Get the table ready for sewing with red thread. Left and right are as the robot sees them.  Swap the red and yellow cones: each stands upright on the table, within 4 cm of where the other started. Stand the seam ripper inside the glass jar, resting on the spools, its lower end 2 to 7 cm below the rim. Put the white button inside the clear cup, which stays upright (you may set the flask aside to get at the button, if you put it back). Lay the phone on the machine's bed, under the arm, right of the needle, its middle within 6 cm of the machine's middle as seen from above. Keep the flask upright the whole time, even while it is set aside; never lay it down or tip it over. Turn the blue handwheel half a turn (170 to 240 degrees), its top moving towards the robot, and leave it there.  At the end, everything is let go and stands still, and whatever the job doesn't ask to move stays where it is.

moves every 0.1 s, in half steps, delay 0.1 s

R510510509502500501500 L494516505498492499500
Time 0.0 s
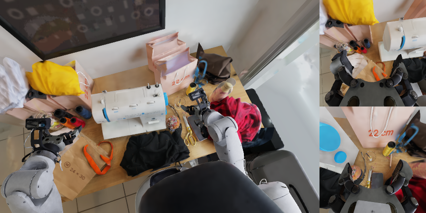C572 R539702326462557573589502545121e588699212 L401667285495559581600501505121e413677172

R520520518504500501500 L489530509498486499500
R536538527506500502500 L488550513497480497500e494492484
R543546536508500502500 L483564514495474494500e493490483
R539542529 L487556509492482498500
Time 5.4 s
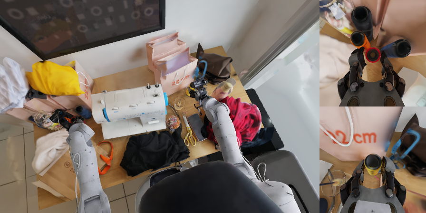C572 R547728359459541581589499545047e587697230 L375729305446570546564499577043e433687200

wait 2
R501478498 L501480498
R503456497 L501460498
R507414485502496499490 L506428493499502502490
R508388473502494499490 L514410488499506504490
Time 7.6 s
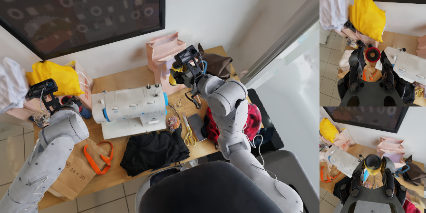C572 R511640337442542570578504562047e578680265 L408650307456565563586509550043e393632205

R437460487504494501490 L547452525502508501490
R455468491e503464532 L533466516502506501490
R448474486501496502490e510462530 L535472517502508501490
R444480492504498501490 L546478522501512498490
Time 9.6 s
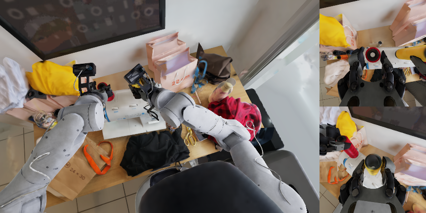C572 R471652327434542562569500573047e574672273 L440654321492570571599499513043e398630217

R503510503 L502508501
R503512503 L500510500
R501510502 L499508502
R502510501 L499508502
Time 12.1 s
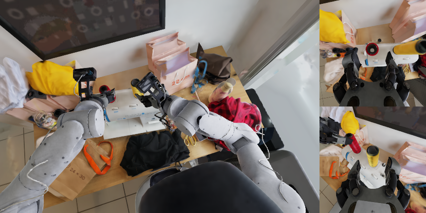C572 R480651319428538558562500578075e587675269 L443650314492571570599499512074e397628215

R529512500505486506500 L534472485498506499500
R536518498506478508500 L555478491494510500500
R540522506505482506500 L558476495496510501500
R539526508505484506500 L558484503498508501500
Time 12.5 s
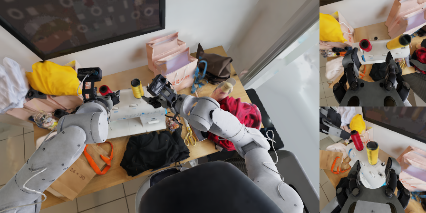C572 R485652318419532550552499585075e596677264 L450646312495572569600499508074e398624217

R538526507506480508500 L566490509498510501500e524464537
R545534511504480507500 L574492510496510501500e530460540
R531526509501490502500 L539494508
R533530510503488503507 L542502515498506501500
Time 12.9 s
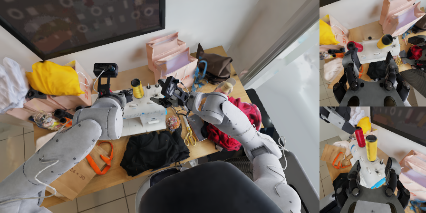C572 R493656319411525539540497592075e608677257 L463643313500574568600499501074e403619225

R536532505508476509507 L554512522494510500500
R542538515504482507505 L555510519494510500500
R543544515504480507507 L534516519e519484520
R545550511507470511506 L522522523498504499500e515488513
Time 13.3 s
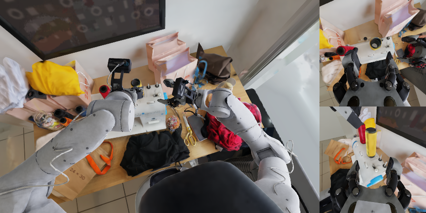C572 R498660319405517526525494597082e613677254 L472645317503576565600499496074e408618231

R545566518505470510509 L508516515
R538568518507470512506 L501508504
R525568514507468512500
R514566515507468512500
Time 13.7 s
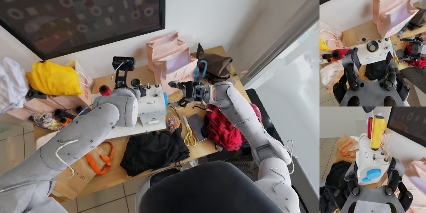C572 R506673320400505500499487599092e613674256 L474647319504576565600499495074e409616232

R507564512506472508500
R511568512508472507500e482414587 Le499484498
R508570515506482502500e470446564 Le499482496
R501562517503492497500e469472541 L496498501
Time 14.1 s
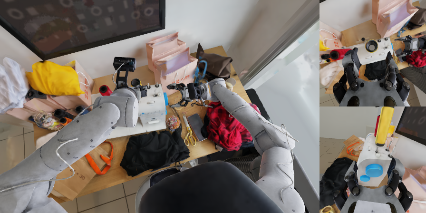C572 R507682321401499485485483598092e611666265 L474647319504576564600499494074e409616232

R492546512
R488526507
R490520505
R493518504e487488515
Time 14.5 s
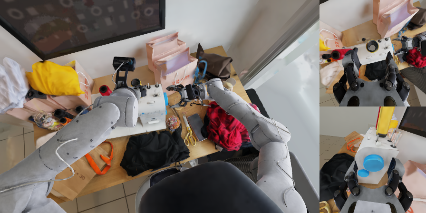C572 R506690323402501482483483597092e607663270 L474647319504576565600499495074e409615232

R493516504e489482516
R493518502
R494512505
R493512504
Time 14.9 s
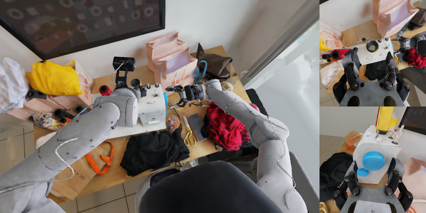C572 R506693323402500483483483597092e605662272 L474647319504576565600499495074e409614232

R493514504 Le499488498
R493510502e490486514 Le499486498
R496506501e494486513
R498504501
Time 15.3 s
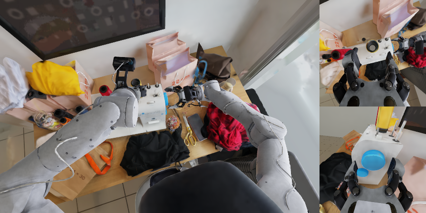C572 R504695323402500483483484597092e604661273 L474647319504576565600499495074e409613231

R501502504
hold
hold
hold
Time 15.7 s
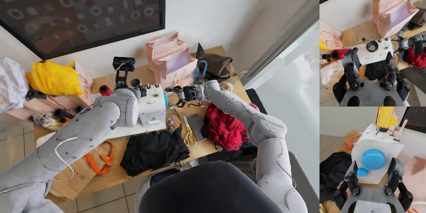C572 R504695323402500483483483597092e604660274 L474647319504576565600499495074e409613231

hold
hold
R498500501501500502460 L499512510
R498500501501500502460 L501524519
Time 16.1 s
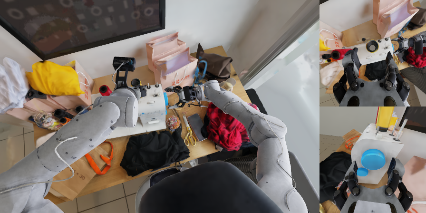C572 R505695324401500483483483597086e603660274 L474647320504576565600499495074e409613231

R496502499518500503460 L501534523
R498500499534500506460 L502534521
R498500499534500506460 L501530519
R498500499527500506460 L502524515
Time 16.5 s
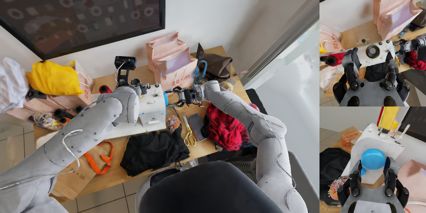C572 R505695323401500483484468593066e603660274 L474653324504576565600499495074e411616233

R498500501513500504490 L502514509
R498500499530500505490 L502512507499500502500
R498500499548500508490e501494502 L502512509
R498500499550500509490 L502514509
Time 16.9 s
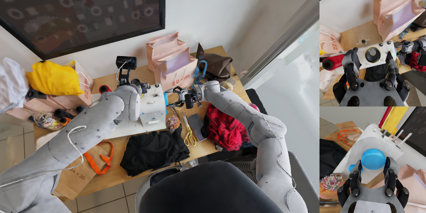C572 R505695323401500483486448584066e603660274 L474655326503576565600500495074e412617234

R498500499546500508490 L500512508
R498500499532500505490 L500510506
R498500499558500509490 L501506502
R498500499593500516490
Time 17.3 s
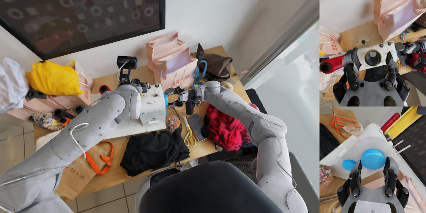C572 R505696323401500483489423563066e604660274 L474657327503576565600500495074e412618235

R498500499605500519490 L502502501500500500460
R498500499603500519490 L502502501500500500460e501512502
R498500499585500515490 L502502501500500500460e501514502
R498500499567500512490 L502502499500500500460
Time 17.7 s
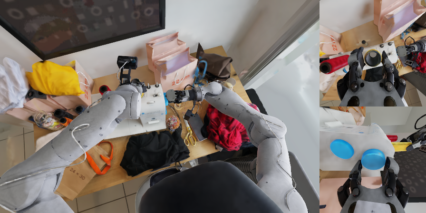C572 R505696323401500483501400494066e603661274 L474657327503576565600500495047e412619235

R498500499536500507490 L501502498500500500460
R496500499508500502490e497510495 L500502500500500500460
R498500499500500500521e497510495
R498498499500500500521
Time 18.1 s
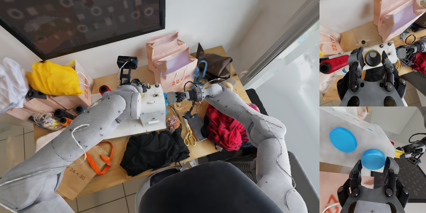C572 R505696323401500483505404472067e603661273 L474657327503576565600500495047e412619235

R498500499500498500519
R499506498
R499504498
hold
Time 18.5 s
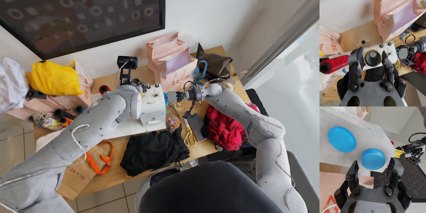C572 R504696323401499483505404472086e603662273 L474657327503576565600500495047e412620235

hold
R502500501473500494500
R502502501445500490500
R502498501419500486500
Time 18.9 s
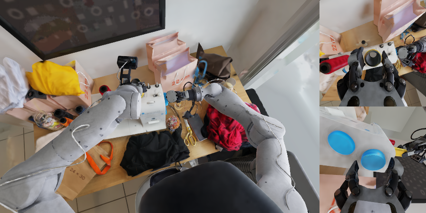C572 R504696323401500483502400492086e603662273 L474657327503576565600500495047e412620235

R502500501403500483500
R501498498398500484500
R501498498396498483500
R502498501394498483500
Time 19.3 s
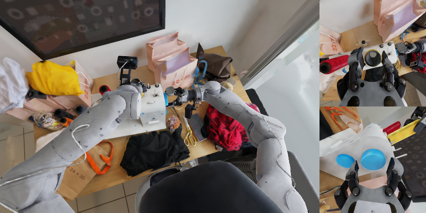C572 R504696323401500483491417555086e603661273 L474657327503576565600500495047e412620235

R501498504397500481500
R498498501415500485500
R498498499433500488500e499508496
R498498499466500496500
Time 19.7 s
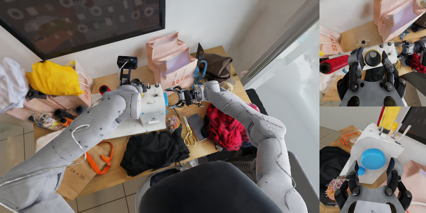C572 R504695324401500483484473595086e603661273 L474657327503576565600500495047e412620235

R498498499492500500500
R499500498498500499460
R500498500500500500460
R502500501500500500460
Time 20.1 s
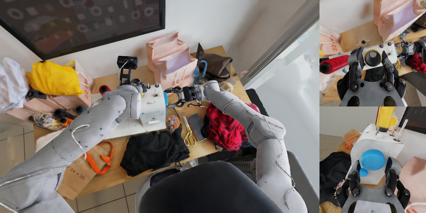C572 R504695323401500483483482597068e603662273 L474657327503576565600500495047e412620235

R501500502500500500460
R501500502500500500460
R501500502500500500460
R502500501527500506490
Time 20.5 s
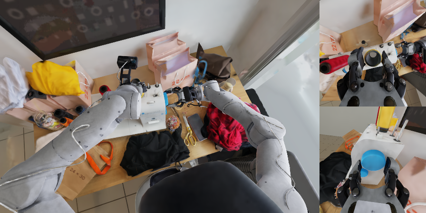C572 R504695323401500483483482597068e603662273 L474657327503576565600500495047e412620235

R502500501553500510490
R500500500581502514490
R500500500599502517490
R500500500606500517490
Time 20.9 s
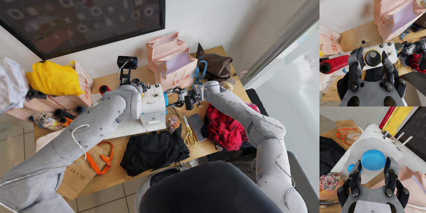C572 R504695323401500483486439578068e603662273 L474657327503576565600500495047e412620235

R500500500606500517490
R500500500605500519490 Le501512502
R500498500605500519490 Le501512502
R500498500587500516490
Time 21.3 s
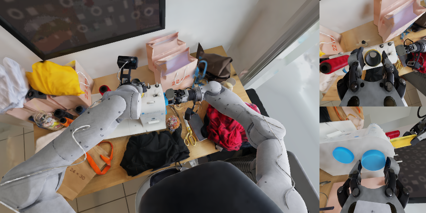C572 R504696323402501483499400502068e603662273 L474657327503576565600500495047e412621235

R500498500569500514490
R500498500537500509490
R500496500510500503490
R500496500502500501519
